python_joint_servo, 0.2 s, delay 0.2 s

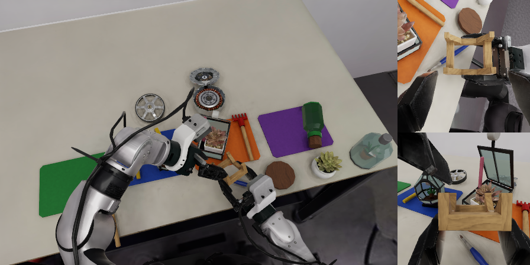R joints 14 -11 17 -22 6 1 8, 286 -59 95, 92 40 -1, 40 -92 1, 54. L joints -76 38 -50 18 -70 70 -42, 292 -18 137, -11 -74 -66, -79 -34 51, 75. Camera 68 60 712, 47 -10 -88, -20 -98 0
right.servo_j([0.248, -0.196, 0.303, -0.378, 0.100, 0.022, 0.135])
right.gripper.move(0.054)
left.servo_j([-1.320, 0.668, -0.869, 0.321, -1.223, 1.216, -0.730])
left.gripper.move(0.075)

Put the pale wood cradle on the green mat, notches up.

right.servo_j([0.261, -0.191, 0.292, -0.381, 0.096, 0.016, 0.128])
right.gripper.move(0.012)
